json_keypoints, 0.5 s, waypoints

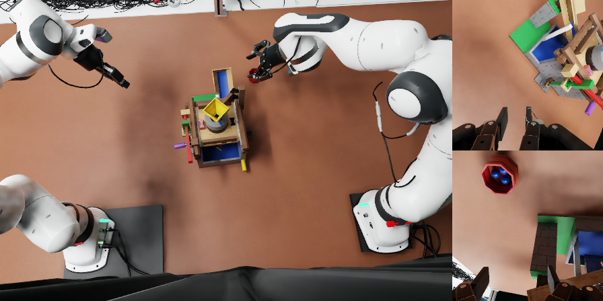R 548 -93 165, 15 69 -71, -98 3 -19, 75. L 439 350 270, -18 -50 -85, -58 -64 50, 27. Camera -165 28 1171, 35 -1 -94, -6 -100 -1
{"right": {"points": [529.3, -175.9, 250.6, 594.4, -94.7, 174.2, 501.0, -92.1, 156.5]}, "left": {"points": [461.0, 410.0, 371.7, 425.4, 335.2, 281.8, 452.6, 365.2, 258.3]}}

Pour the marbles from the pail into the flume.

{"right": {"points": [585.6, -242.3, 187.1, 641.4, -147.3, 120.1, 547.4, -145.8, 110.6]}, "left": {"points": [456.2, 411.8, 375.4, 418.9, 337.2, 286.0, 446.0, 366.7, 262.2]}}
